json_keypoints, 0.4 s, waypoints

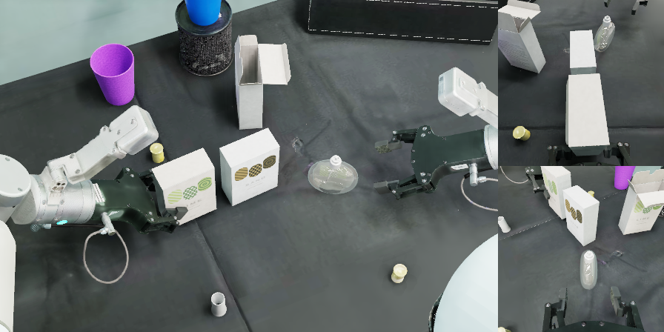R 457 -164 76, 41 76 -51, 88 -48 0, 56. L 522 123 59, 8 -76 -64, -99 -11 0, 36. Camera 6 207 961, 50 -19 -85, -36 -93 0
{"right": {"points": [407.5, -255.1, 136.8, 423.3, -145.8, 76.3, 490.3, -182.2, 76.1]}, "left": {"points": [511.7, 214.2, 136.2, 493.5, 119.8, 59.1, 549.5, 125.7, 59.1]}}

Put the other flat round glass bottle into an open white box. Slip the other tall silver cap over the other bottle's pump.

{"right": {"points": [409.3, -254.9, 139.0, 425.0, -145.6, 78.5, 491.9, -181.8, 78.4]}, "left": {"points": [513.0, 216.1, 125.9, 496.4, 122.2, 48.4, 549.1, 128.0, 48.3]}}
